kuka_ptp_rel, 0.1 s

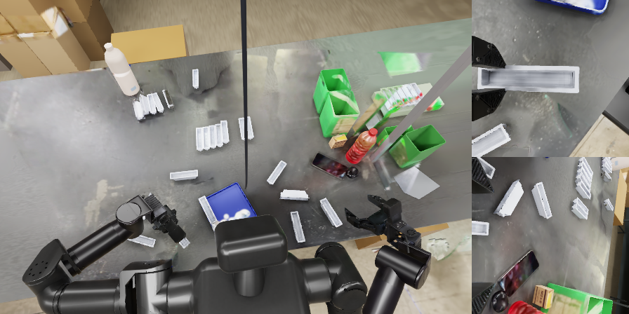R joints 34 -9 -60 -139 -5 41 74, 272 -446 236, 76 29 -58, 38 -92 3, 103. L joints -25 83 -50 -132 -27 -1 -74, 274 297 106, 0 3 -100, -63 78 2, 26. Camera -26 19 1268, 46 -2 -89, -9 -100 -2

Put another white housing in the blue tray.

L: PTP_REL {A1 -2.60, A2 -6.19, A3 -0.73, A4 1.92, A5 -2.90, A6 -1.48, A7 -4.16}
L: GRIP(0.2)
